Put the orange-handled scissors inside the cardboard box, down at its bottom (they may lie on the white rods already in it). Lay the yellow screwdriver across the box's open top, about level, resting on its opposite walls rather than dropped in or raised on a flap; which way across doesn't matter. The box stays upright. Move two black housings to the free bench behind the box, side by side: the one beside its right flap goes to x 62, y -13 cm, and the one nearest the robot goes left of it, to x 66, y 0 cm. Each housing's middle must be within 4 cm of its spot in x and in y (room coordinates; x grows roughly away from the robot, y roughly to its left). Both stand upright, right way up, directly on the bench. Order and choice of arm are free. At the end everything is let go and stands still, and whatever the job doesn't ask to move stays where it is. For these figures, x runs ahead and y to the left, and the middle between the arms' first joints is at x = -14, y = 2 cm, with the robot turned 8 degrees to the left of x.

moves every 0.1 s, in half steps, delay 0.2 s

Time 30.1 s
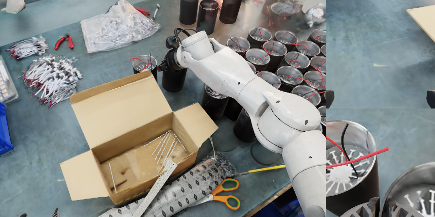C556 R495674416460575553581502559007e563617316 L411679280488561578599500515082e470663175

hold
hold
hold
hold
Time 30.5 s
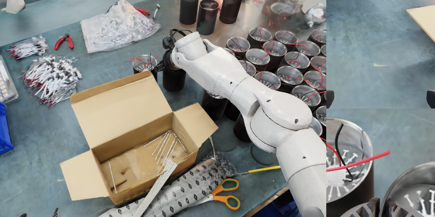C556 R495675417465576555583498556007e559616316 L411679280488561578599500515082e470663175

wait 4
R500512500502498499494
R500524498505500497494
R501534494503500495494
R497524493
R499510498
R500504500500500500517
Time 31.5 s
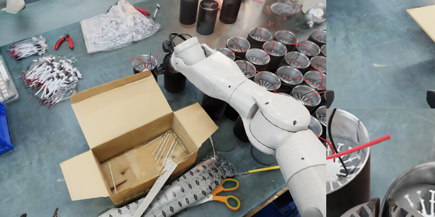C556 R495678417466575557583494556007e559618316 L411679280488561578599500515082e470663175

R500504500500500500517
R500504498500500500513
R501504496
R501504496
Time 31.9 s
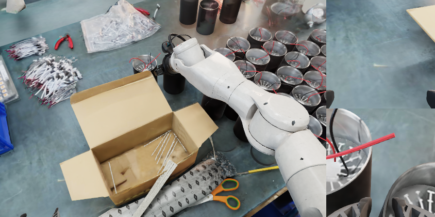C556 R495679417467575557583494556022e558618316 L411679280488561578599500515082e470663175

R499508496
R501508496
R505468489
R509426481
R511406463503492507500
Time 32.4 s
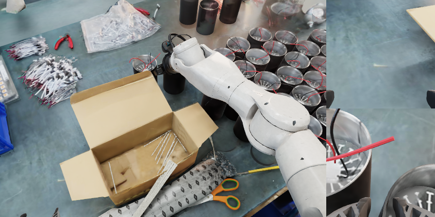C556 R496677417467575557583494556023e560618316 L411679280488561578599500515082e470663175

R513414444505486512500
R525430430504486511506
R522434425504484511506e606476478
R524432426505484512506e599464474
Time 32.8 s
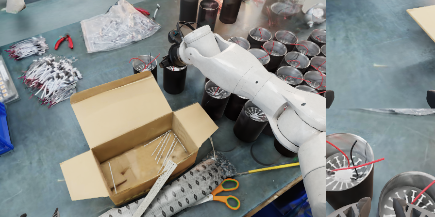C556 R499660409461572557580496559024e576615315 L411679280488561578599500515082e470663175

R529432429506486508500
R513462454503490505500
R502490482
R497504495
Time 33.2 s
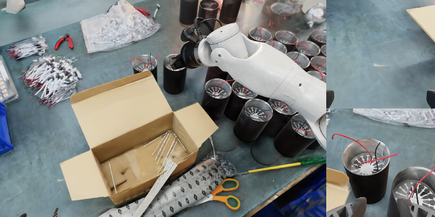C556 R505646396451567556575500566031e594611310 L411679280488561578599500515082e470663175

R500504498
R500504498
R500506498
R500506498
R500506498
R500506498
R500506498
R500506498
R500504498
hold
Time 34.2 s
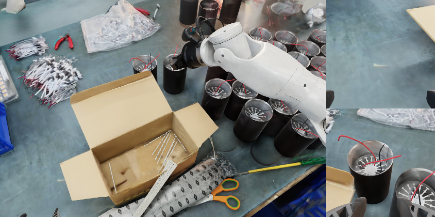C556 R504645395450567555574500567031e596610309 L411679280488561578599500515082e470663175

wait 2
R495500495e500498500
R482500481500494498500e498494501
R462494462501486496500e495484505
R444490443502478492500e492474508
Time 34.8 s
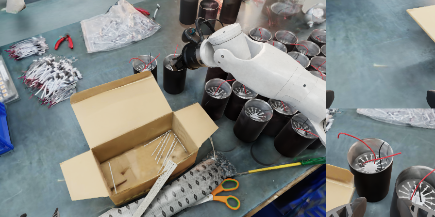C556 R504646394450567554574500568031e595610310 L411679280488561578599500515082e470663175

R436492425502474490500e489466510
R434498406501470488500e490460508
R441508393502466484500e490454508
R452518382501464480500e488446505
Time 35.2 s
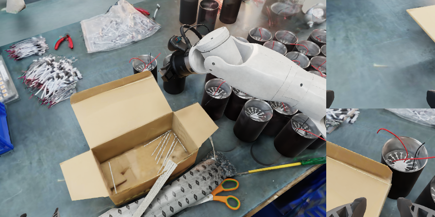C556 R493646382446570547562496578031e594605311 L411679280488561578599500515082e470663175

R468528373498466475500e489440504
R490538370497466470500e489436502
R516548374497468469500e493432496
R543554379494472466500e496430489
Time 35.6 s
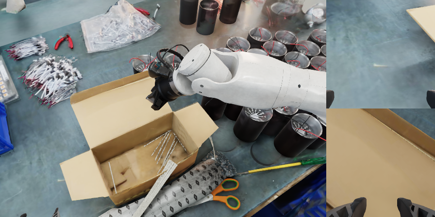C556 R485651357448579533541489591031e592594312 L411679280488561578599500515082e470663175

R567556384492476465500e499428485
R585556393492482465500e503430480
R602552399490486465500e504432474
R614544410488490464500e505436470
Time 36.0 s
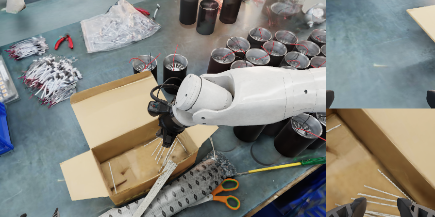C556 R495663333464591519521488597031e591581310 L411679280488561578599500515082e470663175

R620536418487496466500e507440469
R617528423489500469500e508444467
R612520428488502472500e510450467
R602512436489504477500e510458467
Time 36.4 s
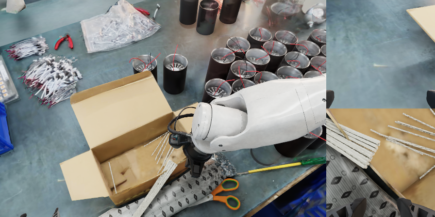C556 R518672314487599509513493599031e592569304 L411679280488561578599500515082e470663175

R585506444491506479500e511466470
R566502454492506484500e508474475
R550500465494504490500e507480481
R530500478497502495500e505486487
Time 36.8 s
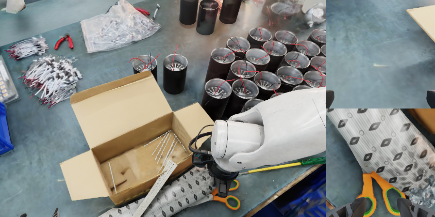C556 R537675302503600501516498599031e594561298 L411679280488561578599500515082e470663175

R511500490e501494494
hold
hold
hold
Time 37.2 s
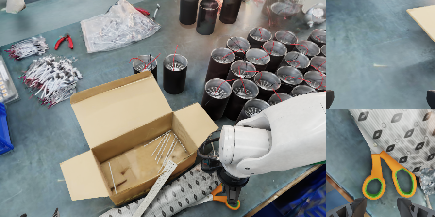C556 R542675298507600499517500598031e595559296 L411679280488561578599500515082e470663175

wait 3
R500516502e494506509
R503558507501500504500e480524530
R511604507501498506500e467548552
R525628490499498504500e461566561
R531622474497498503500e462570555
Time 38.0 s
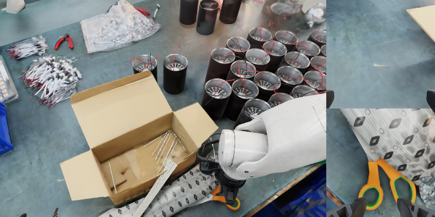C556 R541683300503600501516498599031e592562300 L411679280488561578599500515082e470663175

R527584472495498503500e475550535
R518538484e490524514
R507510497
hold
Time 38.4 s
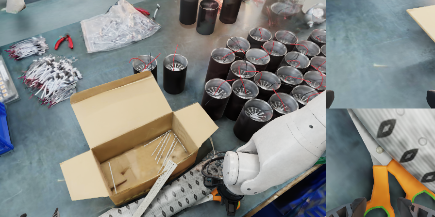C556 R545702296499600500514500599031e586572309 L411679280488561578599500515082e470663175

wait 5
R502512500
R501524502500498500500
R500530502500496500500
R500520502
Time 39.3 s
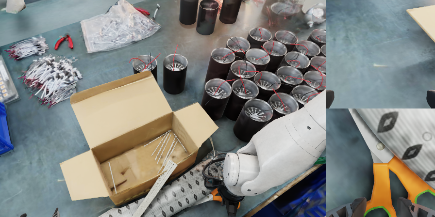C556 R546704296500600500514500599031e586574310 L411679280488561578599500515082e470663175

R500520500
R498526500
R500518500
R500506500
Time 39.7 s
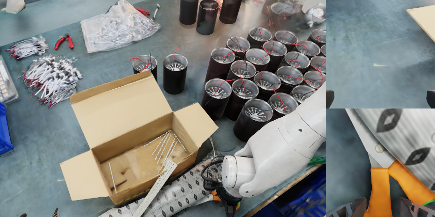C556 R546709297500600500513500599031e584577312 L411679280488561578599500515082e470663175

R498500500500500500469
R498500500500500500469
R500500500500500500481
R500500500500500500481
